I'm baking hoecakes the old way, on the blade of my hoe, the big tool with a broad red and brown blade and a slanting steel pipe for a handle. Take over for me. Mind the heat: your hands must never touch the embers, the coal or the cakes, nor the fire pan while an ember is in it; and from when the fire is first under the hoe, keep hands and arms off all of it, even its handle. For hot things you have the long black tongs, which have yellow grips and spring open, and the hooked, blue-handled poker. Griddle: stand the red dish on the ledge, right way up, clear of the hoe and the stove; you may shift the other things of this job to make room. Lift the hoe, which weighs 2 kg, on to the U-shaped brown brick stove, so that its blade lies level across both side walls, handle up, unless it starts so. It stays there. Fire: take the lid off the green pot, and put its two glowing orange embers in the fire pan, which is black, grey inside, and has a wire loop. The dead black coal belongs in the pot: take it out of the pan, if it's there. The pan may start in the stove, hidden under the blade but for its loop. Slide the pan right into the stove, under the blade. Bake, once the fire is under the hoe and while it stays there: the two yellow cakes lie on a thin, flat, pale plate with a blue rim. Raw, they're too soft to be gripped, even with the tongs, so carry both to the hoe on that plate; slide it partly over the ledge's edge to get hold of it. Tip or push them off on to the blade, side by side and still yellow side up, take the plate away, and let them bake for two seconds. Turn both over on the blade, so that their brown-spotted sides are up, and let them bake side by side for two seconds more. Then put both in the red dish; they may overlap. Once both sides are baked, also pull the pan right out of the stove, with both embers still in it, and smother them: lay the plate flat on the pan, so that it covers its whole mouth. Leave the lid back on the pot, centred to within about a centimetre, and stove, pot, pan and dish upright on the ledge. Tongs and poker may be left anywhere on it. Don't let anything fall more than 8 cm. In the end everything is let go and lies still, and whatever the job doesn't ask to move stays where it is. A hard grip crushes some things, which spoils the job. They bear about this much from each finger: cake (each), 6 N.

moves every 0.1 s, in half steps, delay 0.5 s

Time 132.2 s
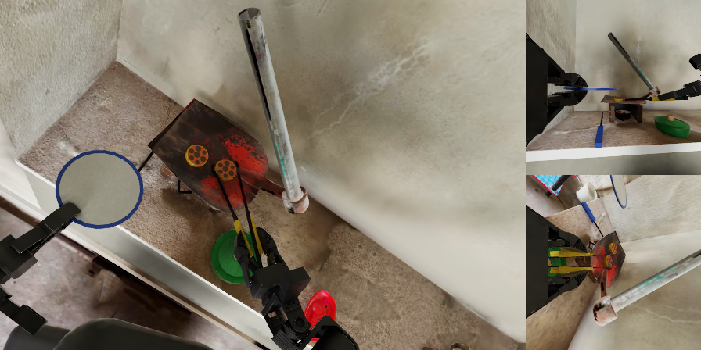C561 R581718296472537589596504529040e637638196 L490706299566501575499600500005e392651267

R498502498500500500493
R498500500500500500493
R498502500500500500495
R498502500500500500495
R498500500500500500495
R498502500500500500490
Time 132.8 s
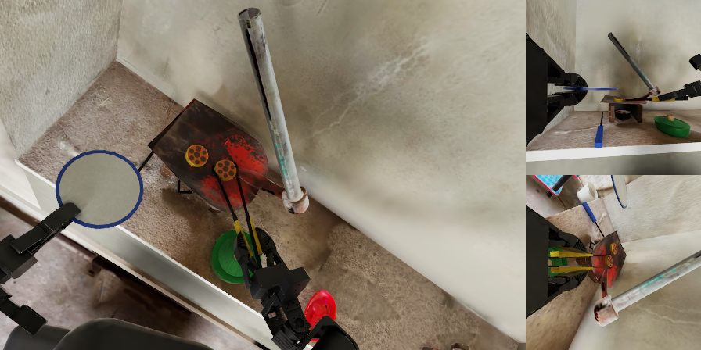C561 R580718296472538588596504529037e637638196 L490706299566501575499600500005e392651267

hold
hold
hold
hold
hold
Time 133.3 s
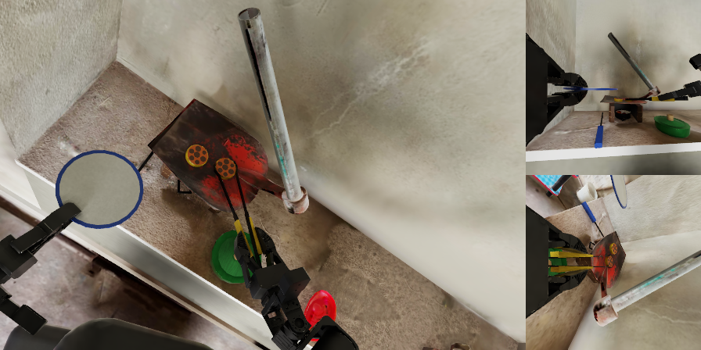C561 R580718296472537588596504529036e637638196 L490706299566501575499600500005e392651267

hold
R500480500
R500460500
R502446502
R499442506
R499462504
R497482504
R500496502
